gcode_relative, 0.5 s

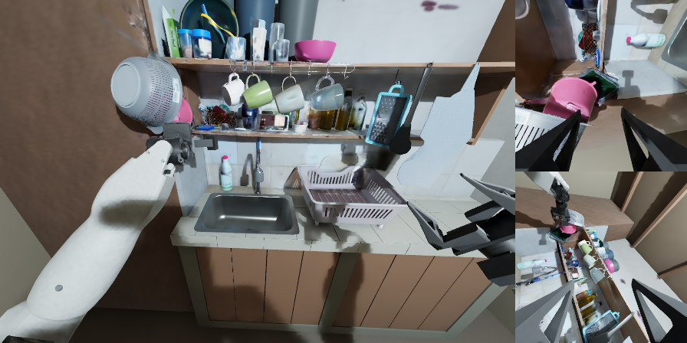R 425 -267 562, 51 69 51, -27 -44 86, 89. L 702 297 574, 96 24 -16, -16 -3 -99, 62. Base. Camera 145 59 742, 90 0 -44, 1 -100 1

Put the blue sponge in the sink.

T2 G91 G1 X0.0 Y0.0 Z0.0 A0.0 B0.0 C0.0 S62.1
M100 (base) 23.1 -9.5 0.0
